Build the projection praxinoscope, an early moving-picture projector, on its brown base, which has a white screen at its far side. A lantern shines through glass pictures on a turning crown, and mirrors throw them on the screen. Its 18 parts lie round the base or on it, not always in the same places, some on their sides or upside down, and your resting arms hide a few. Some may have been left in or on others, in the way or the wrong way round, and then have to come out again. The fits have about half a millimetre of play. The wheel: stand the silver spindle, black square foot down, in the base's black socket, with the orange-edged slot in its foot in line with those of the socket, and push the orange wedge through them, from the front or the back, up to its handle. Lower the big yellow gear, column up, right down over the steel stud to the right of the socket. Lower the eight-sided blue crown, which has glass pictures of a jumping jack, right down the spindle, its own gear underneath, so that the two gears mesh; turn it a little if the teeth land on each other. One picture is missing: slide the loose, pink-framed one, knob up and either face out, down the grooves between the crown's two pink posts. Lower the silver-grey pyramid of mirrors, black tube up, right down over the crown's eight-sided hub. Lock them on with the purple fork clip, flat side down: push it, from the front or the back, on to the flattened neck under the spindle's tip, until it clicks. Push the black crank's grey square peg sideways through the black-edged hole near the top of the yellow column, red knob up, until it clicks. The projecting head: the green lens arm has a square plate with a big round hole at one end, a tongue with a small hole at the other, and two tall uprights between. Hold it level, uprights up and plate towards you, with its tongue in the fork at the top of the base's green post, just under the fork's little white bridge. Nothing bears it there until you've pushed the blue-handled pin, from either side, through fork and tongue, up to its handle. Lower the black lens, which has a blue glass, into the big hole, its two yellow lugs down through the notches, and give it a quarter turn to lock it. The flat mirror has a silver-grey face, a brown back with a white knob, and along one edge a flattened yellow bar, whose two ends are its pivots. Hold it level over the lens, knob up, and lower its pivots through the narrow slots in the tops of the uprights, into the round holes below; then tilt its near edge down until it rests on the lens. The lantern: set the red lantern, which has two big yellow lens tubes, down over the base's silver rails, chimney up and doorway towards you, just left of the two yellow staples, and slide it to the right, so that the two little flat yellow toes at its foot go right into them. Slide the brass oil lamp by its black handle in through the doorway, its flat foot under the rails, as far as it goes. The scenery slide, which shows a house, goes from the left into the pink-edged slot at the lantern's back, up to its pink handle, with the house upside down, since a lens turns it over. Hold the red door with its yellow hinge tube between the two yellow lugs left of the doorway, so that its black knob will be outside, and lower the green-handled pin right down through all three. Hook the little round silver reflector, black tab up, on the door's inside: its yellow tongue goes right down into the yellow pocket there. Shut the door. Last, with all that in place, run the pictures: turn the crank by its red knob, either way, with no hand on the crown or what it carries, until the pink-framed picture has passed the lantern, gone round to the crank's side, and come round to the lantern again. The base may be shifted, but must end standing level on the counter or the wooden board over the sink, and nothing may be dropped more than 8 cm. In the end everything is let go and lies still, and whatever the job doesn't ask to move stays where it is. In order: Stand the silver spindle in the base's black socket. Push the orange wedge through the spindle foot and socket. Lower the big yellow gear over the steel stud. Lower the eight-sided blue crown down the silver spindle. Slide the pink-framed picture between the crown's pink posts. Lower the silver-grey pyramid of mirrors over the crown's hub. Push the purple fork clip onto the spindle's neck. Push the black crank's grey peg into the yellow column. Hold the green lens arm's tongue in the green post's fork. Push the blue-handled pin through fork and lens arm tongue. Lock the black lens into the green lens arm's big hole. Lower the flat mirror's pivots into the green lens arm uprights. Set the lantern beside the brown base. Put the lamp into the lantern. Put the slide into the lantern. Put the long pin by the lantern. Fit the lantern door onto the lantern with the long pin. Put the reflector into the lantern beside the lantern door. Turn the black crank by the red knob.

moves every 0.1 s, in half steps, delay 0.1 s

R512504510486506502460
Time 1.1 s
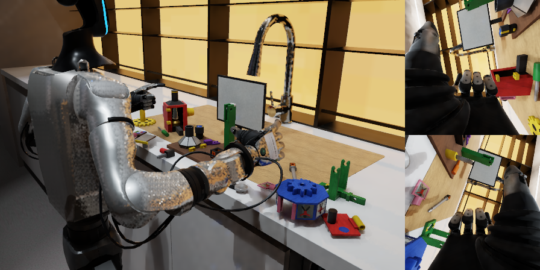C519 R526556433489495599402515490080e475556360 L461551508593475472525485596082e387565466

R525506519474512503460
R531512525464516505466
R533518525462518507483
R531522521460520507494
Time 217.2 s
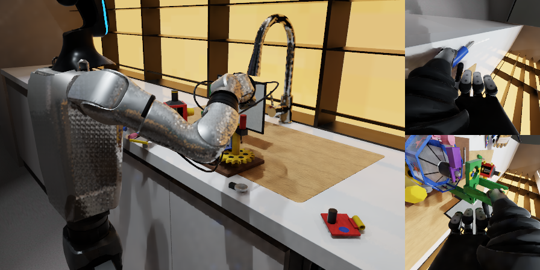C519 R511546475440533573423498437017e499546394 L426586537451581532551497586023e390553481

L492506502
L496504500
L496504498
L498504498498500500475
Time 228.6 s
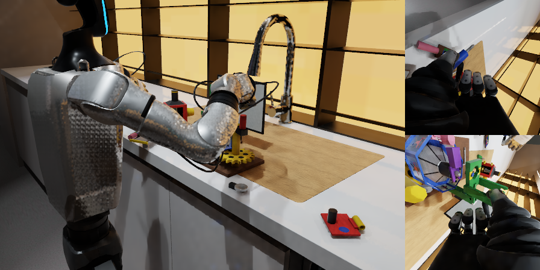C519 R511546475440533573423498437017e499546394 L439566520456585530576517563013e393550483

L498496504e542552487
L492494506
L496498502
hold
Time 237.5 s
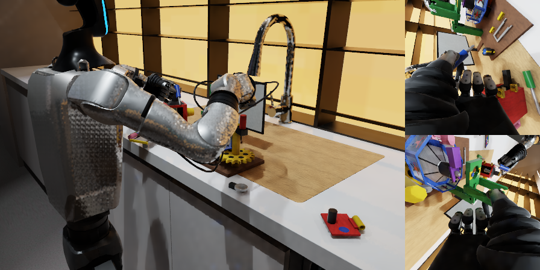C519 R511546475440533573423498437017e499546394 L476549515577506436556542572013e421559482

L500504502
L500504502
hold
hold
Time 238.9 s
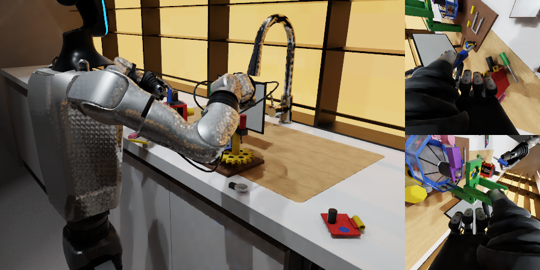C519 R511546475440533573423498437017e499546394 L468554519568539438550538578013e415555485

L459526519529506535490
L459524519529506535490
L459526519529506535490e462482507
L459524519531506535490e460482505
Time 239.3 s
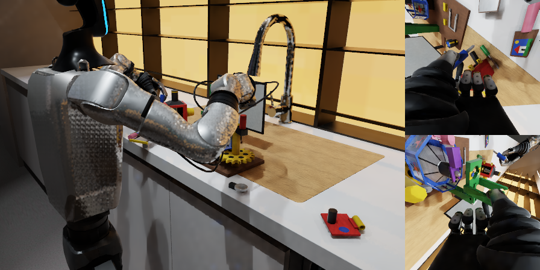C519 R511546475440533573423498437017e499546394 L460559522552566445545534583013e409553487

L461522519531508533490
L465522517529508531490
L461520521531508531490
L457518524533506533490
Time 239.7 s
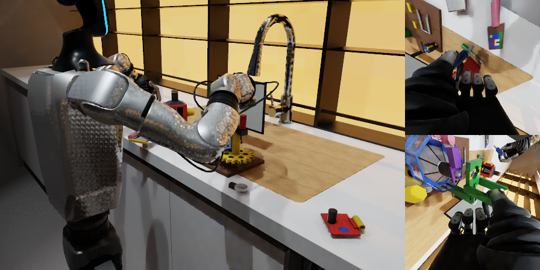C519 R511546475440533573423498437017e499546394 L455563524536581454544529585013e404550487

L457518526533506533490
L457518526533506533490
L457518526533506533490
L457516526533506533490
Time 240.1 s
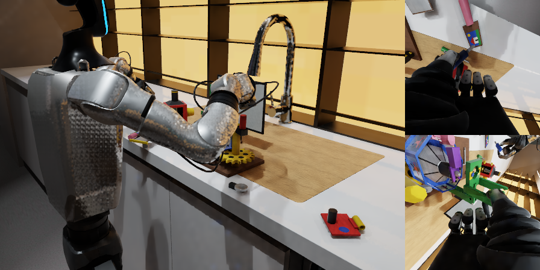C519 R511546475440533573423498437017e499546394 L448568527515594469544522587013e400549487

L459514525533504531490
L457514526535504531490
L457514528535506533490
L457512528535506533490
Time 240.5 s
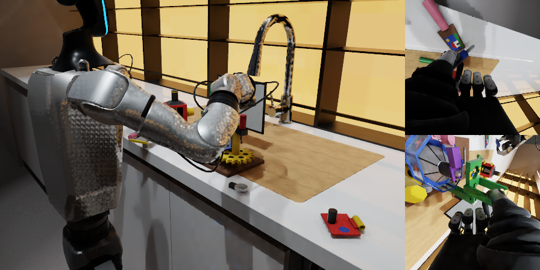C519 R511546475440533573423498437017e499546394 L441573530492599488545514588013e395549485

L457510528535506533490
L455512528535506533490
L457510530537506533490
L457510530537506531490
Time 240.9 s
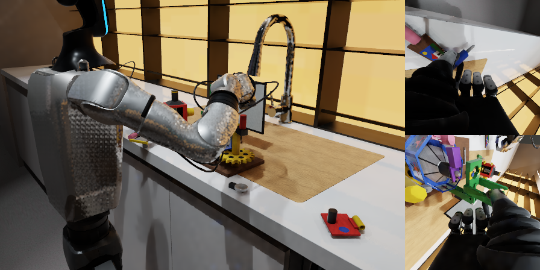C519 R511546475440533573423498437017e499546394 L435577532473596505547509588013e392548484

L455510530537504531490
L455508530537504533490
L455508530537504533490
L459492529539510515490
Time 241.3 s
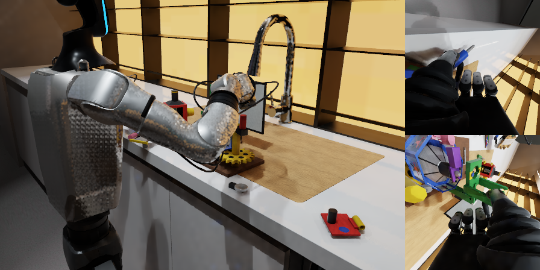C519 R511546475440533573423498437017e499546394 L429582535456586524551502586013e389549482

L465476529540514497490
L477458525539520483490
L489444526541522477490
L497440520537524475490
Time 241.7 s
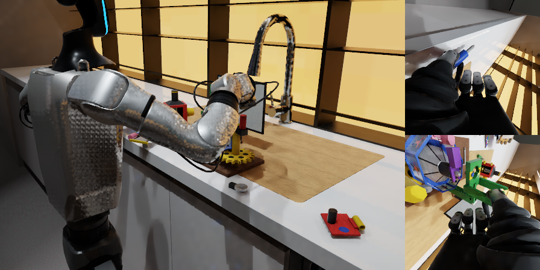C519 R511546475440533573423498437017e499546394 L423582537459580544560487579013e383548478

L500440514535526473490
L508440506529528469490
L512440502525528467490
L520440495517528465490
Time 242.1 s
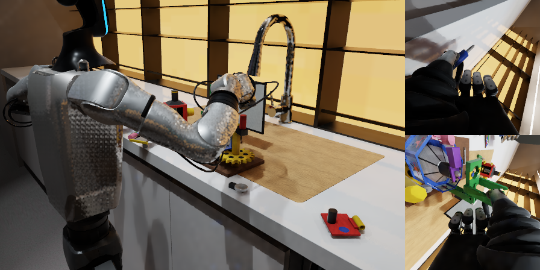C519 R511546475440533573423498437017e499546394 L423576537481576562569466564013e378546474

L522442491511528464490
L528446487505528464490
L529448485503528464490
L531450483499526464490
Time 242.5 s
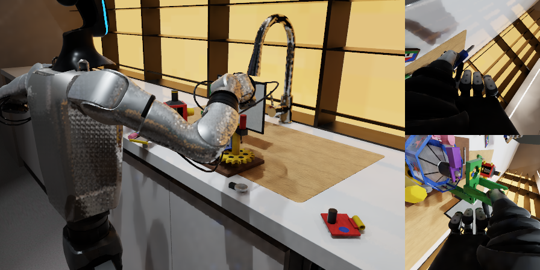C519 R511546475440533573423498437017e499546394 L428569534508575565570449550013e374544471

L531454481495526464490
L518466489497516476490
L504478498500506488490
L494486504
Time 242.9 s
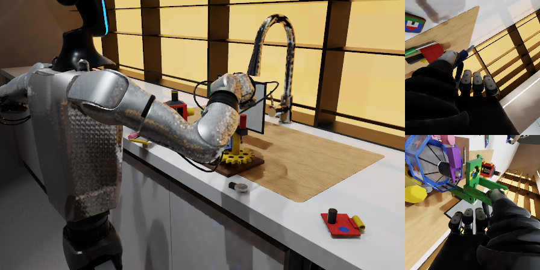C519 R511546475440533573423498437017e499546394 L434563531531574560566438542013e373544470

L490490506
L490490506
L490490508
L492492506
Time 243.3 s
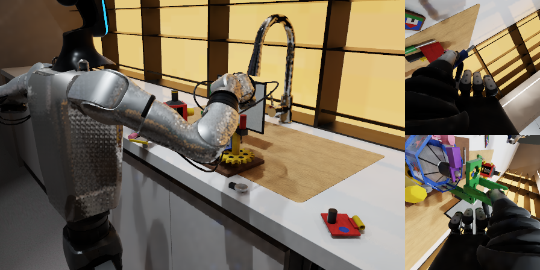C519 R511546475440533573423498437017e499546394 L433563531531574560566438542013e373544470

L494496504
L496498502
hold
hold
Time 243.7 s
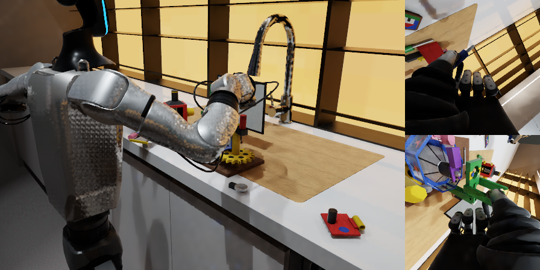C519 R511546475440533573423498437017e499546394 L433562531531573561565437542013e373544470

L514490492496508490490
L527480483491518478490
L537476477485524469490
L539474475483526465490
L539476475481524465490
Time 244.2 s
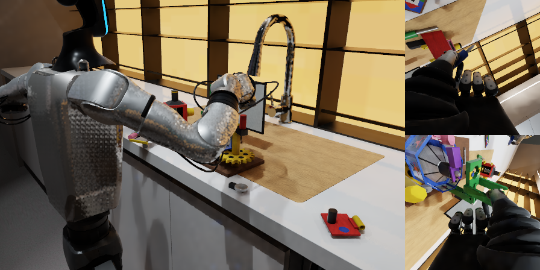C519 R511546475440533573423498437017e499546394 L437559529546571553561431540013e374544470

L539478473479524467490
L539478475477524467490
L539482473475524467490
L539484473475522467490
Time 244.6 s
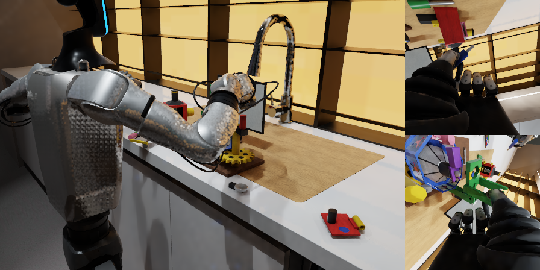C519 R511546475440533573423498437017e499546394 L443554525566564538551424540013e375546471

L539486473473522467490
L539486475473520467490
L537488475471520469490
L537490475469520469490
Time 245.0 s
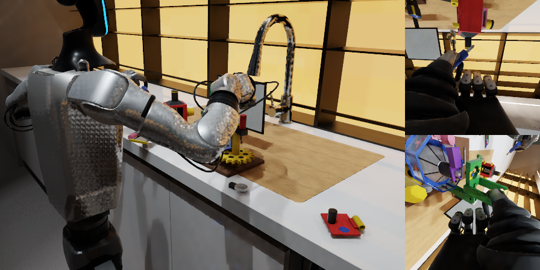C519 R511546475440533573423498437017e499546394 L450550522582553521540421546013e378549473

L539490475469520469490
L539492475467520471490
L539494475467520471490
L539494475467520473490
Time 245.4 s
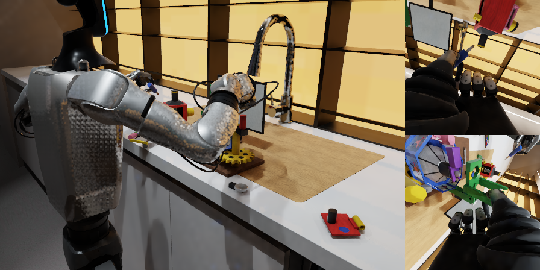C519 R511546475440533573423498437017e499546394 L456547519592538504529423557013e383554474

L539494475467520473490
L539494475465518473490
L539494475465518473490
L539494475465518475490
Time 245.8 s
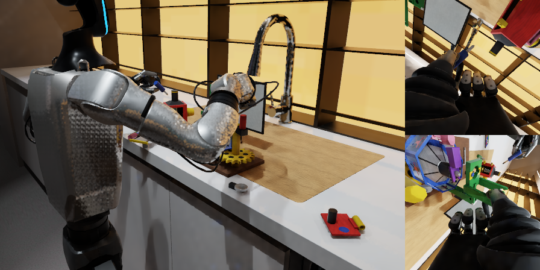C519 R511546475440533573423498437017e499546394 L462546516597521489522431569013e388559474

L541494477465518477490
L541496477463518477490
L541496477461518477490
L539498475461518479490
